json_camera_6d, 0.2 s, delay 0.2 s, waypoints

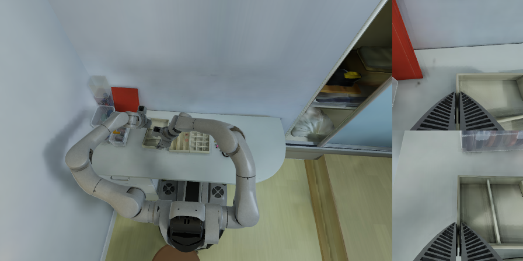R -241 108 1298, -46 43 78, 14 -83 54, 5. L -322 -50 1400, 6 2 100, 99 12 -6, 5. Camera 1220, 1 -55 -84
{"right": {"position": [-0.241, 0.108, 1.298], "rotation": [-0.875, -0.361, -0.323, 0.141, -0.828, 0.543], "gripper": 0.005}, "left": {"position": [-0.322, -0.050, 1.400], "rotation": [0.124, -0.992, 0.015, 0.990, 0.123, -0.064], "gripper": 0.005}}

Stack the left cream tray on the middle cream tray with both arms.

{"right": {"position": [-0.236, 0.107, 1.298], "rotation": [-0.874, -0.362, -0.325, 0.142, -0.829, 0.541], "gripper": 0.000}, "left": {"position": [-0.317, -0.050, 1.399], "rotation": [0.127, -0.992, 0.015, 0.990, 0.126, -0.065], "gripper": 0.000}}
